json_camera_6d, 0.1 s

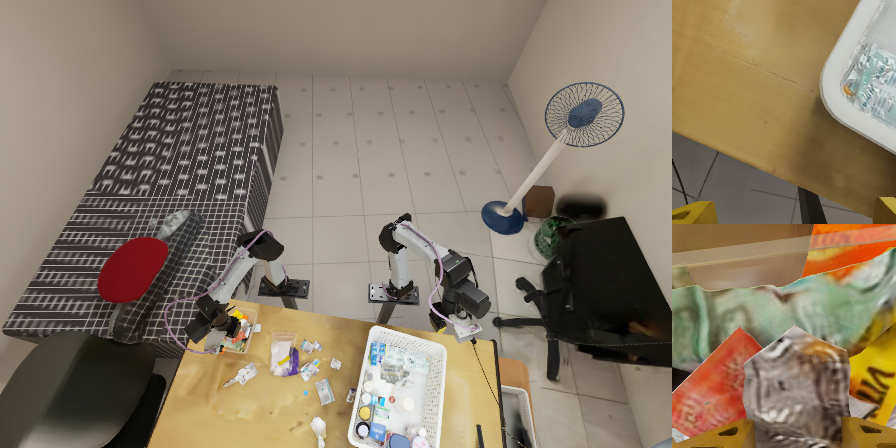R -391 394 1166, -2 60 80, -97 -21 13, 29. L 352 319 988, 11 83 55, -96 23 -15, 55. Camera 1269, 0 -54 -84
{"right": {"position": [-0.391, 0.394, 1.166], "rotation": [-0.245, 0.775, -0.582, -0.969, -0.208, 0.131], "gripper": 0.029}, "left": {"position": [0.352, 0.319, 0.988], "rotation": [0.252, 0.509, -0.823, -0.961, 0.231, -0.151], "gripper": 0.055}}

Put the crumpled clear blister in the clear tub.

{"right": {"position": [-0.394, 0.396, 1.175], "rotation": [-0.258, 0.771, -0.582, -0.966, -0.214, 0.144], "gripper": 0.026}, "left": {"position": [0.352, 0.319, 0.988], "rotation": [0.252, 0.508, -0.824, -0.961, 0.230, -0.153], "gripper": 0.055}}
